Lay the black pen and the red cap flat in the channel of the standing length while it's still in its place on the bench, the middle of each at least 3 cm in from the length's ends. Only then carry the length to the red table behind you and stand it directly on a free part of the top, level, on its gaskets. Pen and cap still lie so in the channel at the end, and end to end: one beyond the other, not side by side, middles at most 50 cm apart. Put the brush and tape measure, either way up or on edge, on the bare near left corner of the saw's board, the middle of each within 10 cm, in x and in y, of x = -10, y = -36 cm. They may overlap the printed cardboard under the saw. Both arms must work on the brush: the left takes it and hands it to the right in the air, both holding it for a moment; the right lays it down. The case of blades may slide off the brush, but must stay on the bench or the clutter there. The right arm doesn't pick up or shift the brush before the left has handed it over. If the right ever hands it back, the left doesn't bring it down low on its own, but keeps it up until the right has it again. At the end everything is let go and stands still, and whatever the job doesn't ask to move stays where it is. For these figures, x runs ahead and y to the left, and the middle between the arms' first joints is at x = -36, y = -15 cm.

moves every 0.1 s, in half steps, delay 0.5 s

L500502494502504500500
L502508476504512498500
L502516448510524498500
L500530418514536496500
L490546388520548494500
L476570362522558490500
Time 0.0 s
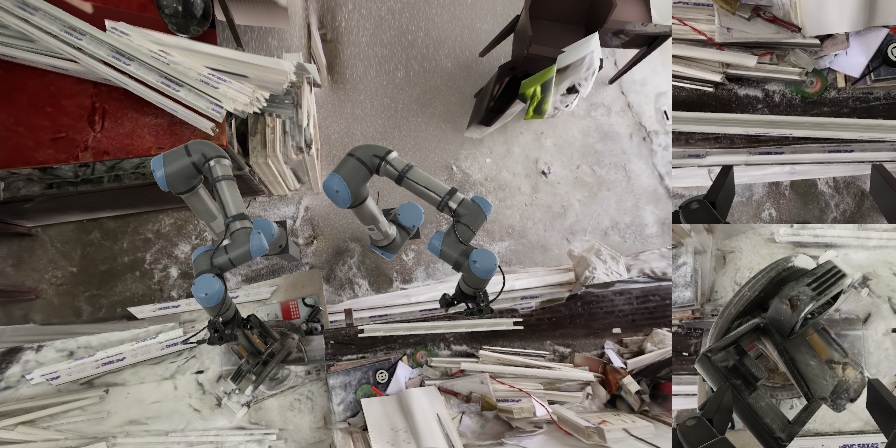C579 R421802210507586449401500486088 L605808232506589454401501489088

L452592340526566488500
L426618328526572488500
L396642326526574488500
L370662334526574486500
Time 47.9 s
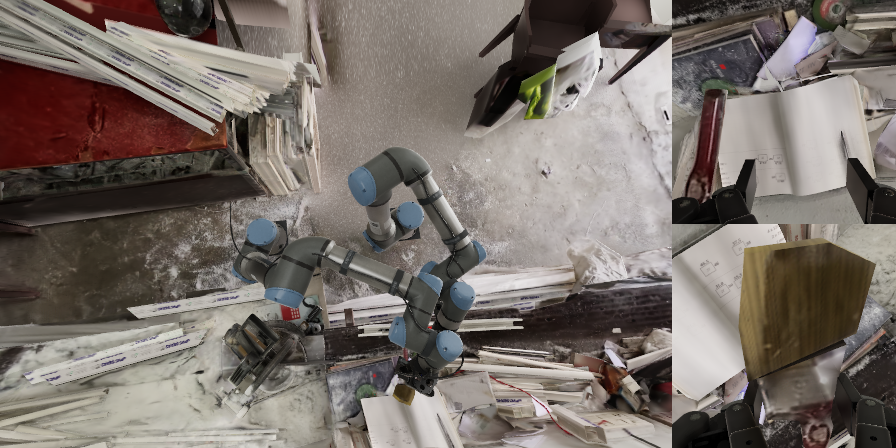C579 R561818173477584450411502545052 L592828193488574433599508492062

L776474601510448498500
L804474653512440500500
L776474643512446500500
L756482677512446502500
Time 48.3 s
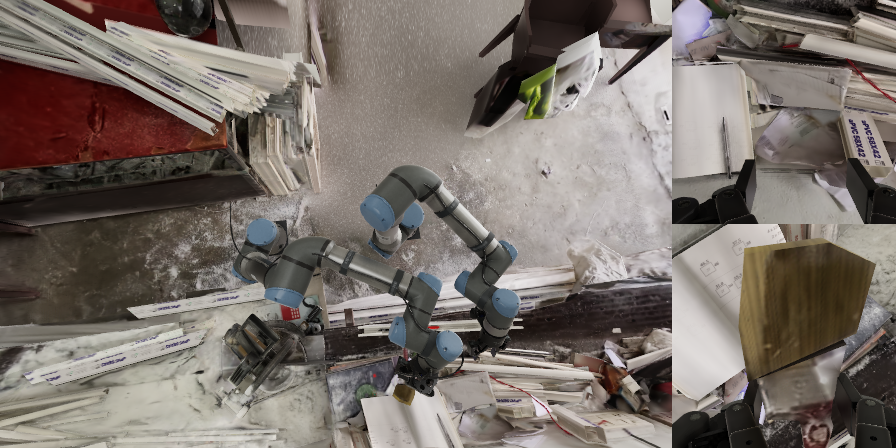C579 R561818173477584450411502545052 L639822193510578438597506523062

L757484729512442502500
L733482711510446502500
L691492726510450502500
L679494760510448504500
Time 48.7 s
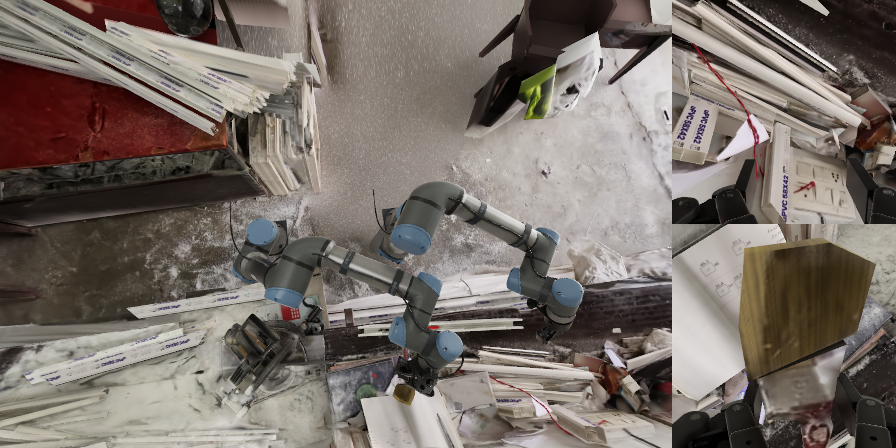C579 R561818173477584450411502545052 L695816214532582452582502557062

L659494736510454502500
L619498726508458504500
L595502728508460504500
L586498706506464502500
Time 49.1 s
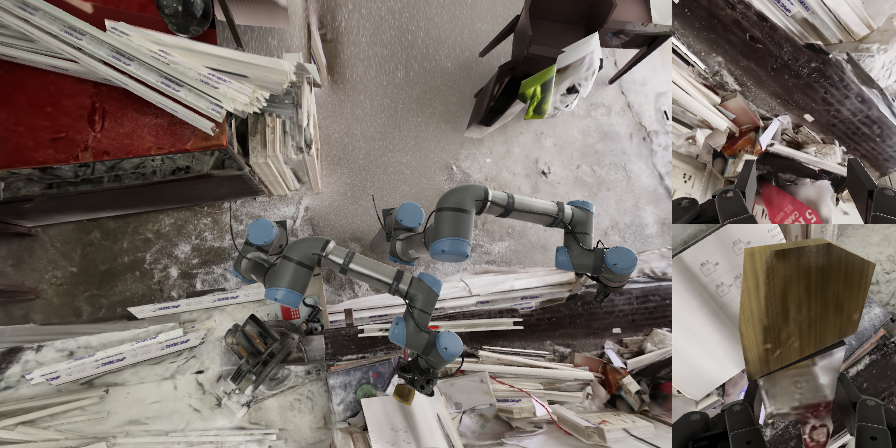C579 R561818173477584450411502545052 L736813248543585469560499580062

L554504666504472502500
L538502638504476502500
L536500642504476502500
L514502562502490502500
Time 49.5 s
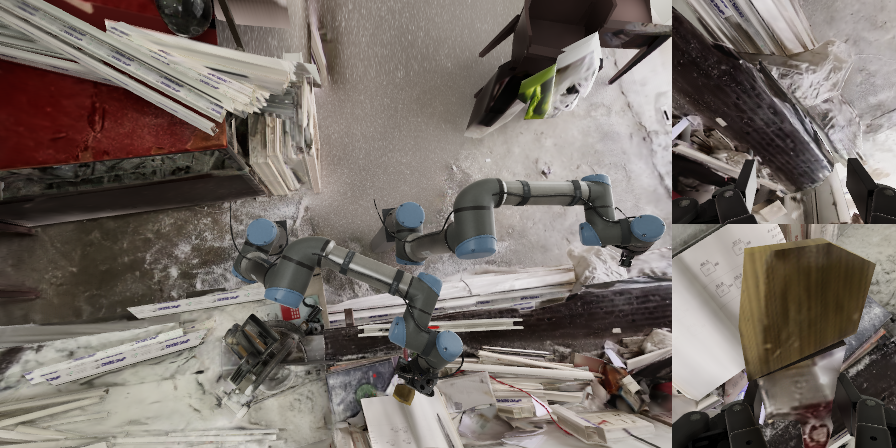C579 R561818173477584450411502545052 L762813290548587487535494594062

L502500516
hold
hold
hold
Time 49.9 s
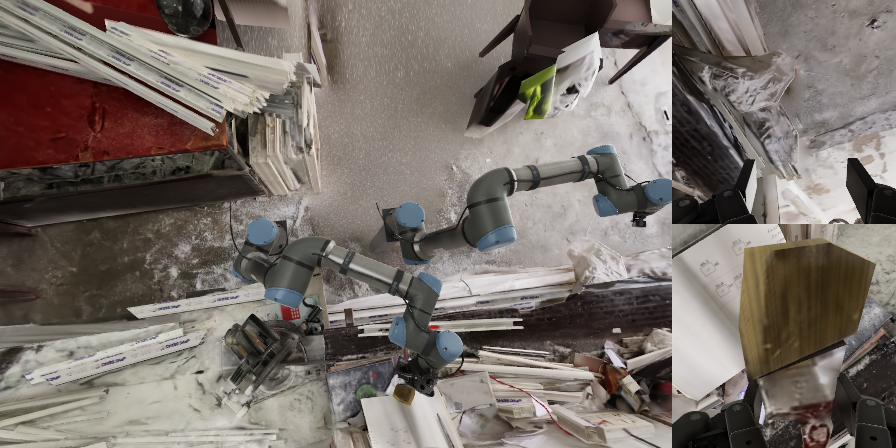C579 R561818173477584450411502545052 L774813322548588500516492598062

R498502502
R498510506502496502490
R496520512506490506490
R494530518510482510490
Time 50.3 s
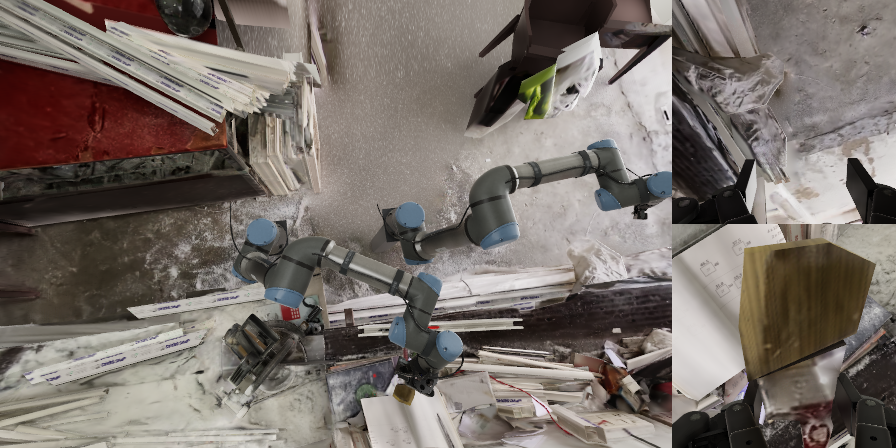C579 R561818173477584450411502545052 L774813327547588501513491599062

R492540526512478514490
R488550532512474516490
R484560538514468518490
R478568542518464520490
R472576548520460522490
R466584554522458524490
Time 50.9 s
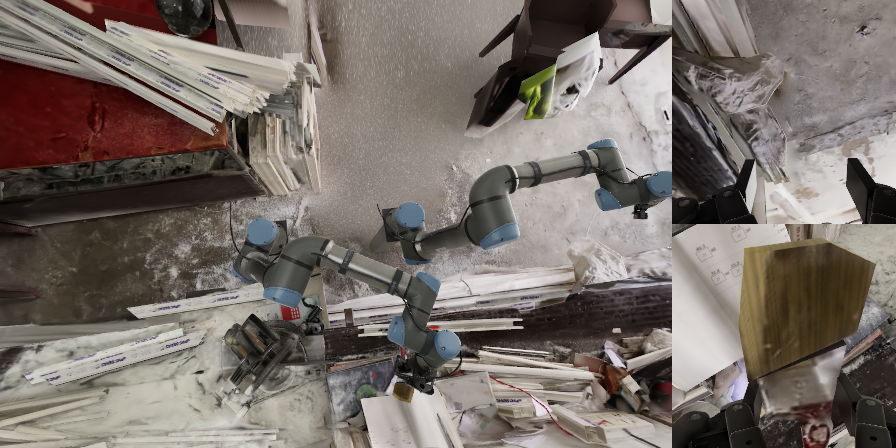C579 R560822175477585452408497538052 L775813327547588501513491599062

R458590560524452524490
R450596564526450526490
R440598568526448526490
R432602570528446526490
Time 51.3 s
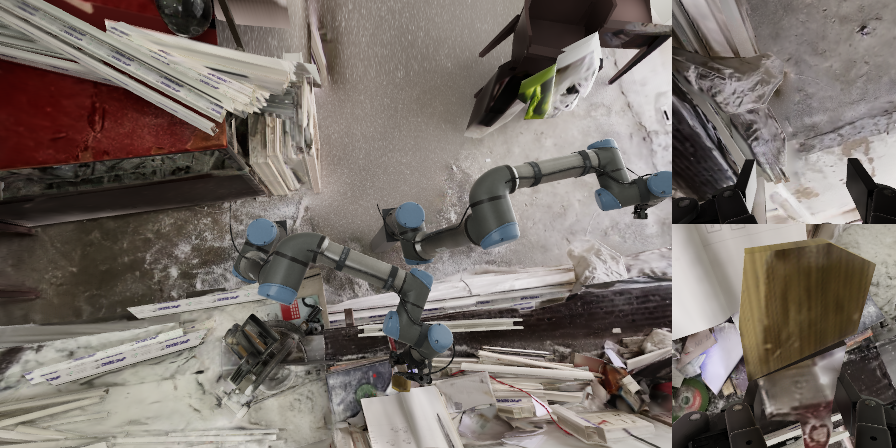C579 R557834182476586456403483518052 L775813327547588501513491599062

R424604574530444524490
R416604576530444524490
R408604580530442524490
R402602580530442524490
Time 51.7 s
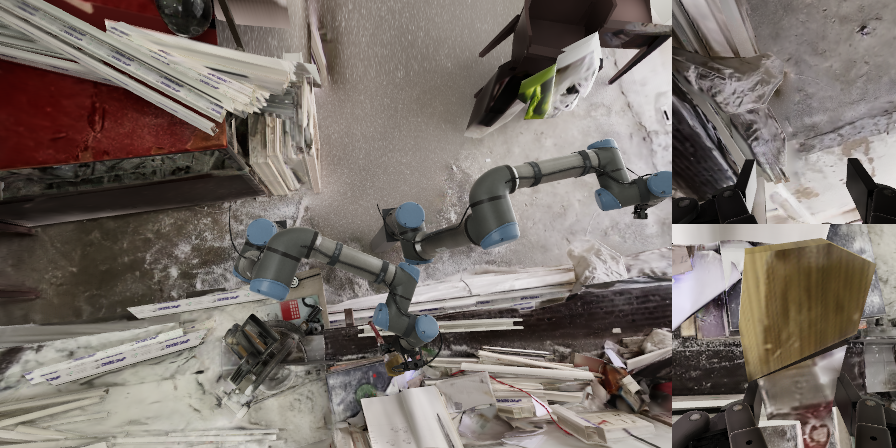C579 R549851192474589461407467486052 L775813327547588501513491599062

R396600580532442522490
R390596580530444520490
R384592578530444518490
R382586578530446518490
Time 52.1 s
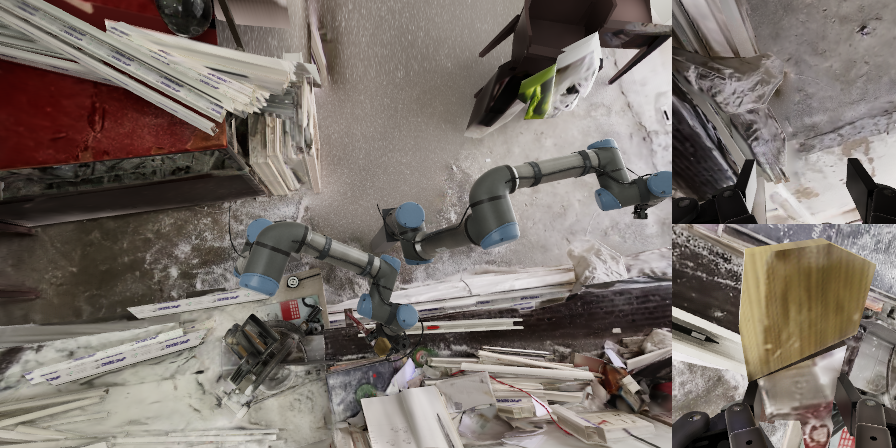C579 R535870205472591469424459450052 L775813327547588501513491599062

R382580574530448516490
R384574572528450514490
R386568566528452512490
R390560562526456512490
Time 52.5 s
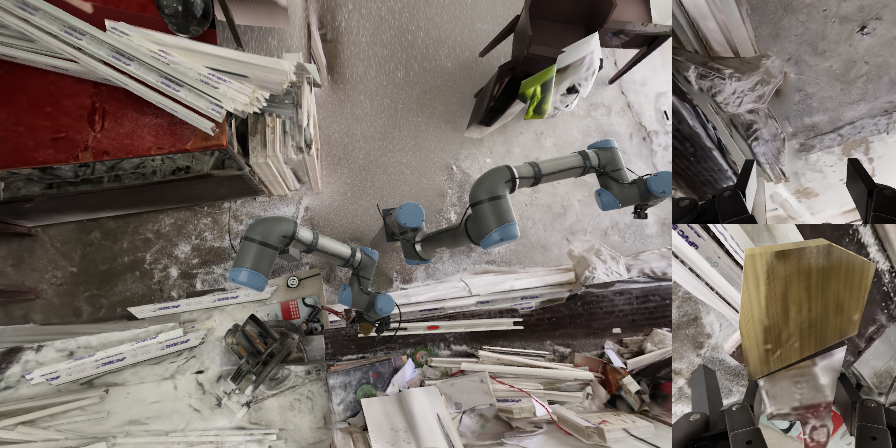C579 R516888219469592476453463419052 L775813327547588501513491599062

R398552556524460510490
R406546552520464508490
R416538544518468506490
R428532538516474506490
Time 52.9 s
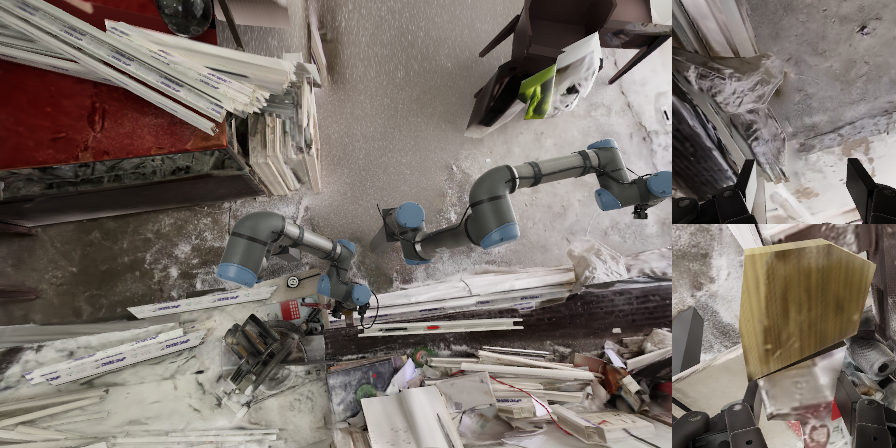C579 R495902232467593482486477404052 L775813327547588501513491599062

R442524530514480506490
R456518524510486504490
R472510514506490502490
R488504506
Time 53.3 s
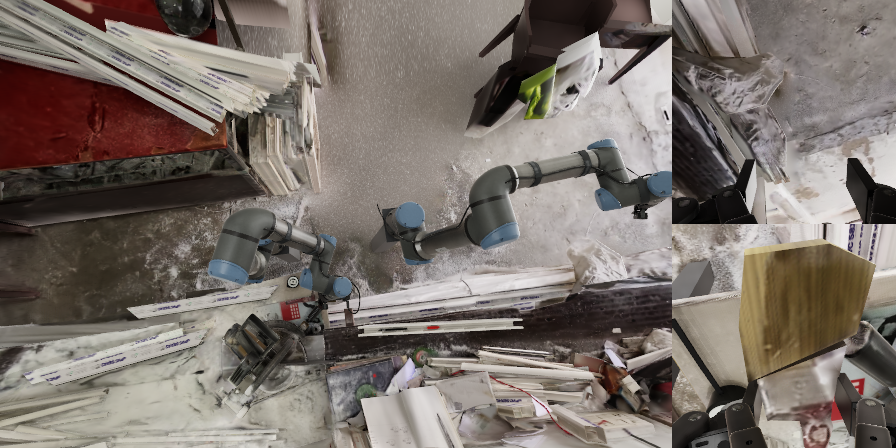C579 R476912242465593487511491401052 L775813327547588501513491599062

hold
hold
hold
hold
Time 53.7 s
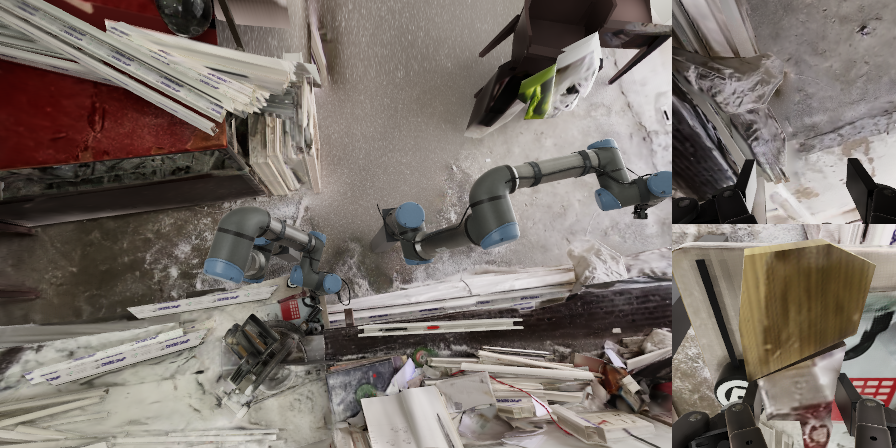C579 R466916246463592490523499403052 L775813327547588501513491599062

R500512502
R500524502
R498534502
R498534500
R498530500
R500530500
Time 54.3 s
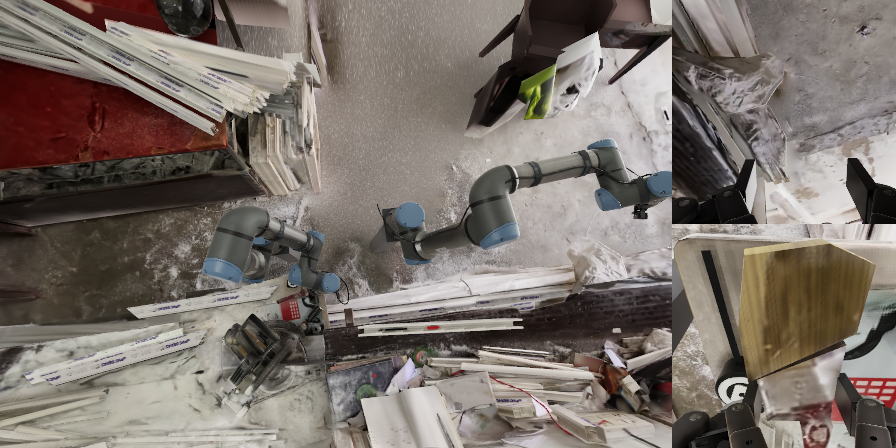C579 R466916247463592490524500403052 L775813327547588501513491599062

R498530500
R498534500
R498526500
R498522500
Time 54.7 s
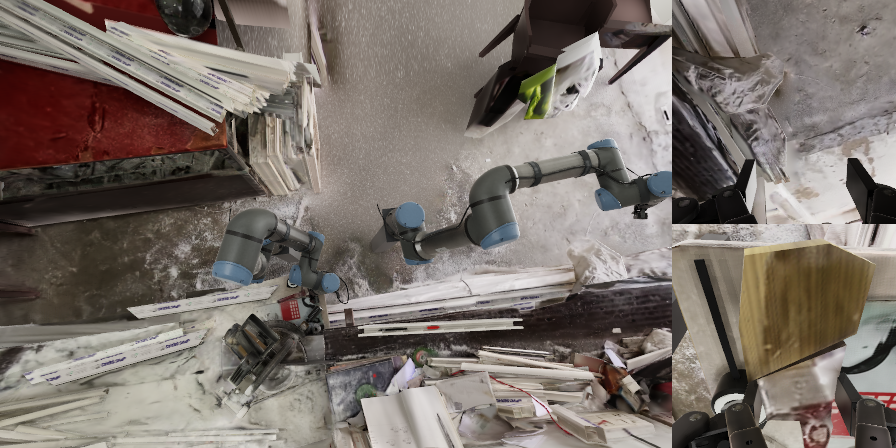C579 R466922247463593490525500403052 L775813327547588501513491599062

R498518500
R498514500500500500514
R498506500500500500514
R498500500500500500514
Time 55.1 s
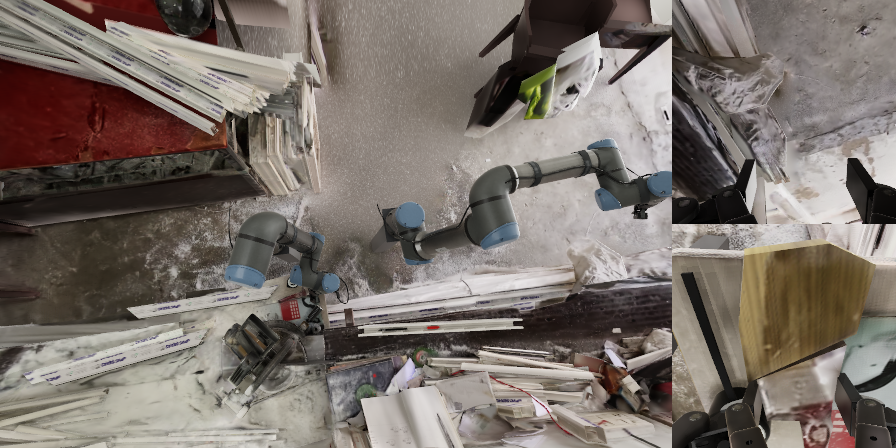C579 R466927247463593490525500403052 L775813327547588501513491599062

R498500500500500500509
R500468500
R500438500
R524406498
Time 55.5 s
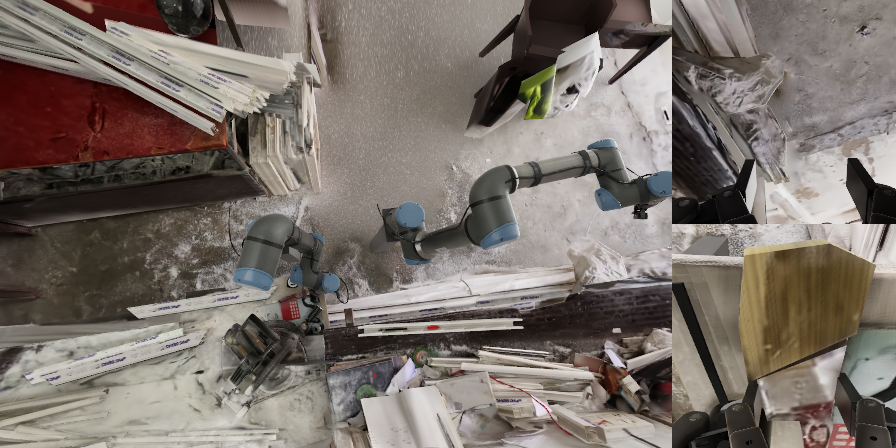C579 R466930247463593490525500403054 L775813327547588501513491599062

R546400496
R570396494
R574398492
R578402492
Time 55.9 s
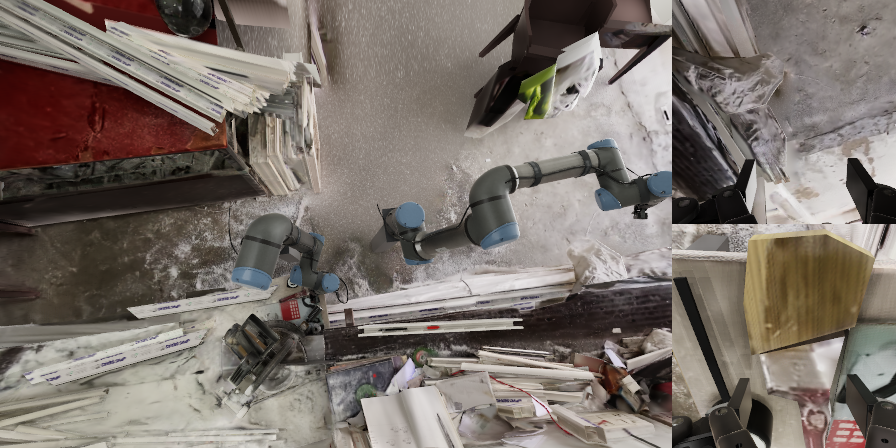C579 R465927247463592490525500403066 L775813327547588501513491599062

R576402492
R564418494
R552432496
R528464498
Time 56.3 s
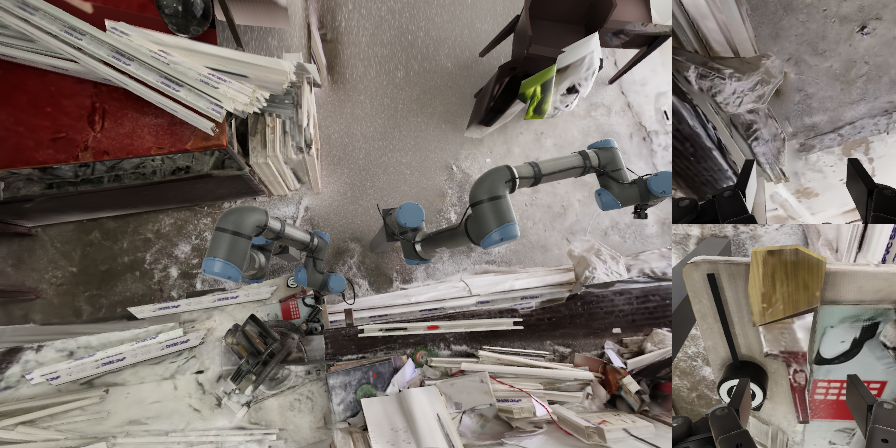C579 R473910246463592490525500403066 L775813327547588501513491599062

R514482500
hold
hold
R512498498
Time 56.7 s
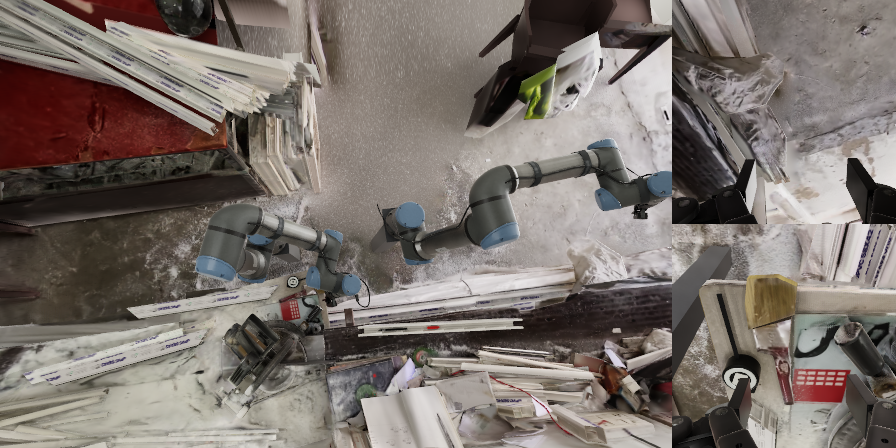C579 R486893245463592490525500403066 L775813327547588501513491599062

R538494494500502496500
R578488486502504492500
R618482478502508486500
R654480470504508482500
R682480462504510478500
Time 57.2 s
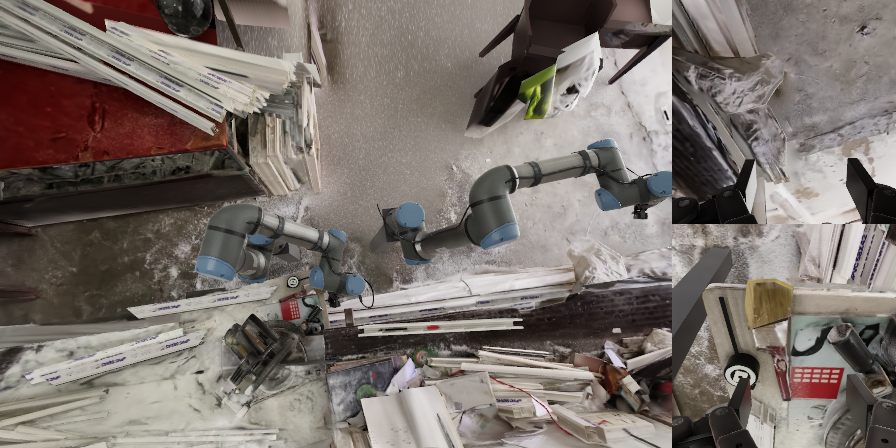C579 R488890245463593490525500403066 L775813327547588501513491599062

R706484454504510476500
R720488447504510474500
R728494441504510472500
R728500435504510470500
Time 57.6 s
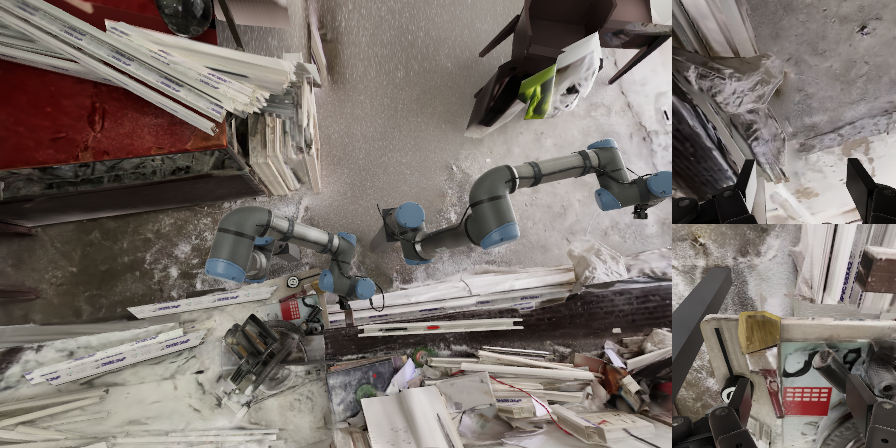C579 R503888242469595492522499402066 L775813327547588501513491599062

R724506433504510470500
R712514431504510472500
R696518430504508472500
R676524434504508474500
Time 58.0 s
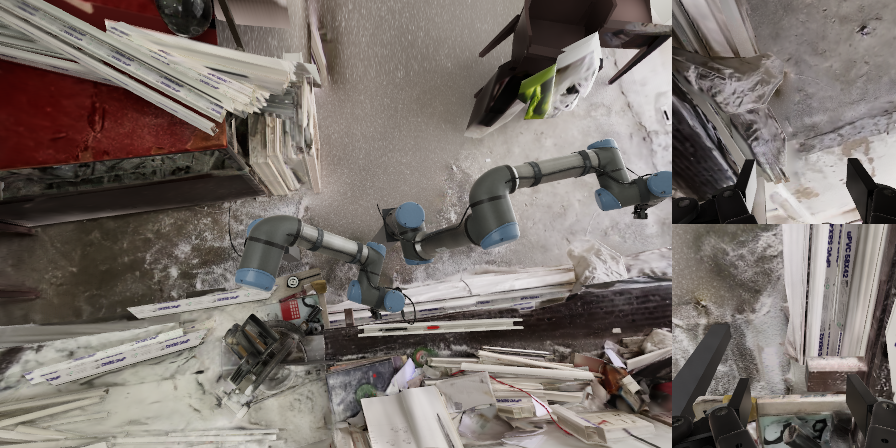C579 R540885234483598496516499401066 L775813327547588501513491599062

R654524440504506476500
R628524446502506480500
R602522454502504484500
R572520466500504488500
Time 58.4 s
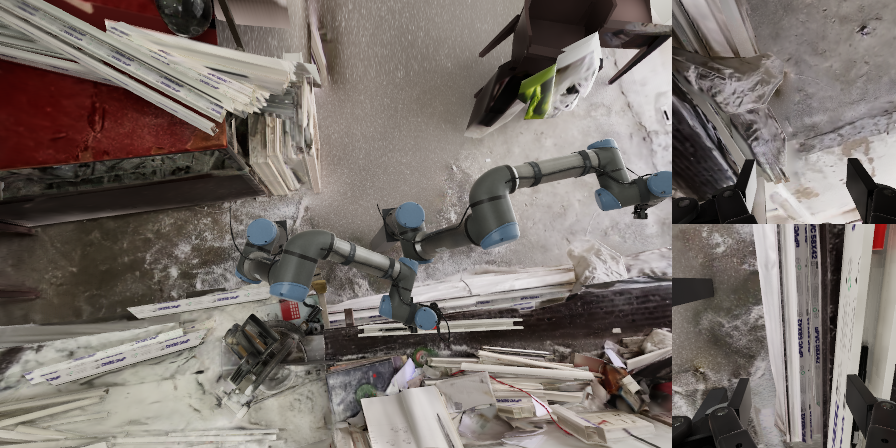C579 R580886222502600499510499401066 L775813327547588501513491599062

R544514480502502492500
R518508490
R506502496
hold
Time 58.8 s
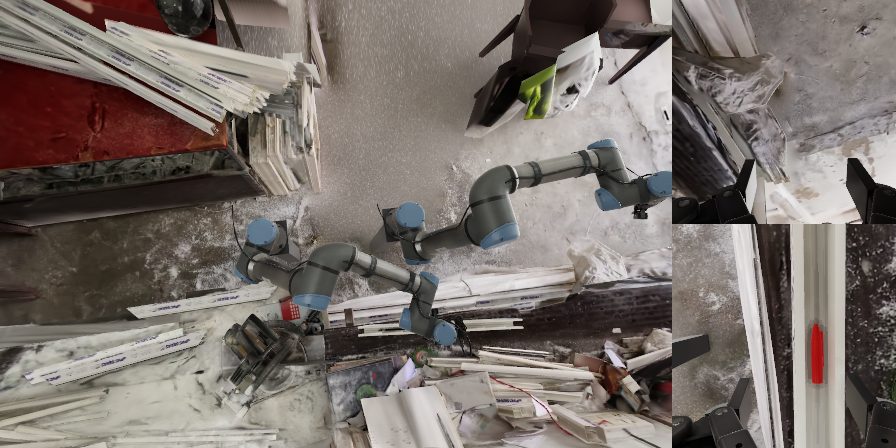C579 R607889212516599501506500400066 L775813327547588501513491599062

hold
hold
R500514498
R500526498
